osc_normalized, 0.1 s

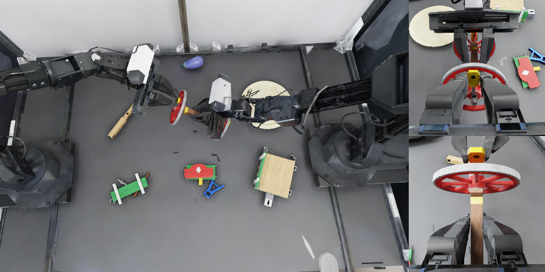R 130 -11 126, 23 85 -48, 97 -26 0, 14. L 142 32 194, -21 -80 -56, -97 25 0, 15. Camera -162 -30 810, 31 -1 -95, -6 -100 -1

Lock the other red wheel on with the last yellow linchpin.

[0.000, 0.000, 0.000, 0.000, 0.000, 0.000, 1.00, 0.001, 0.003, -0.007, 0.000, 0.000, 0.000, 1.00]
